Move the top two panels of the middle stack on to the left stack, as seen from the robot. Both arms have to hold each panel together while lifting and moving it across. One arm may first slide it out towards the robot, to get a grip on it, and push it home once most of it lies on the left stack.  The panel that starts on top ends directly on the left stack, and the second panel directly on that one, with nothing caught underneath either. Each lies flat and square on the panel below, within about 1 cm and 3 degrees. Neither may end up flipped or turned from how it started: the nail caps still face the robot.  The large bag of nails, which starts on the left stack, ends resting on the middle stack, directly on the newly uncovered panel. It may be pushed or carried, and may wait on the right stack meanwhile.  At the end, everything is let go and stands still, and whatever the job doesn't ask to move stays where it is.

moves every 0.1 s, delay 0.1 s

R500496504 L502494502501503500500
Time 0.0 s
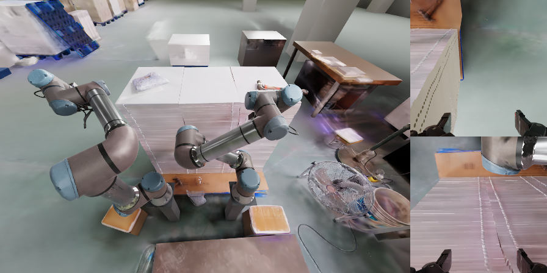C549 R579642404498587549400498499088 L332641427498587549400499498088

R500491509501499500500 L503489504501505499500
R501487513502499500500 L505483506502508499500
R501484515503499500500 L505480507503509498500
R501482517503498500500 L506478508503510498500
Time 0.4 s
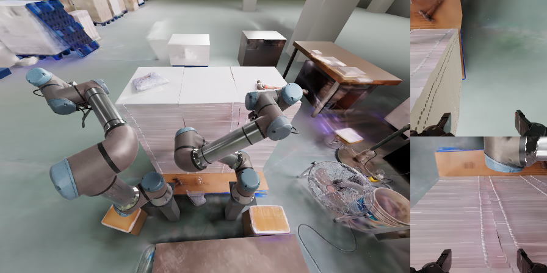C549 R579641406498587550400498498088 L333639428500587550400499501088

R501482517503498500500 L506478508503510498500
R501482518503498500500 L506478509503511498500
R501482518503498500500 L507478510503511498500
R501482518503499500500 L508478510503512498500
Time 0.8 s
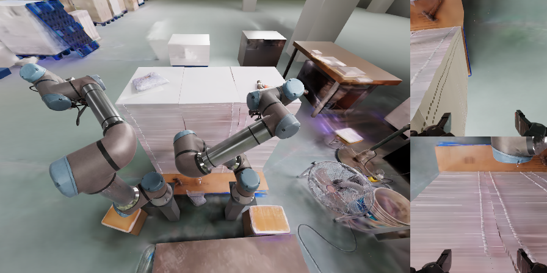C549 R579637409497586552400498497088 L334634430506585552400501510088

R501482518503499500500 L509478511503512498500
R501482518503499500500 L509479511504512498500
R501481518503498500500 L509480512504512498500
R501481518503498500500 L510482514504512498500
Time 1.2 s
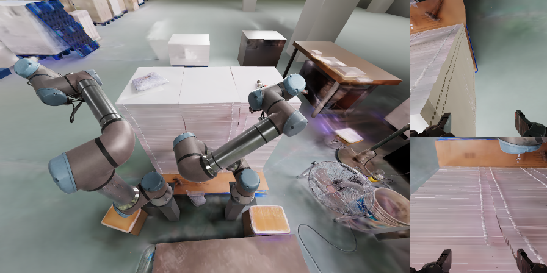C549 R579633414496584554400499496088 L336629433512584553402502520088

R501481518503498500500 L511483515504512498500
R500481518503498500500 L512483515503513498500
R500482518503499500500 L512484515503513498500
R500482518503499500500 L513485516503513498500
